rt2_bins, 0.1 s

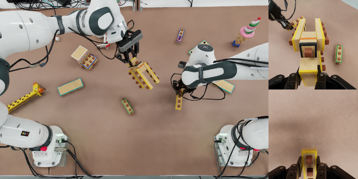R 253 -243 58, -28 12 -95, -20 -98 -7, 31. L 355 39 263, -37 -33 -87, -66 75 0, 32. Camera -89 23 1038, 35 1 -94, 0 -100 -1

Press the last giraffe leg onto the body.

0 131 132 133 138 134 138 254 128 128 128 128 128 128 254
